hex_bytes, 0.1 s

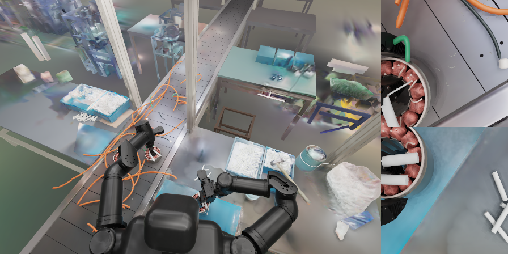R 90 1111 316, 0 100 -1, 97 0 24, 31. L -288 1121 674, 0 100 -1, 56 -1 -83, 30. Camera 1149, 0 78 62, 100 0 0

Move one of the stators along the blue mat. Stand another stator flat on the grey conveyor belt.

7FC7FE800800800800FFF7FF7FE7FA800800800FFF
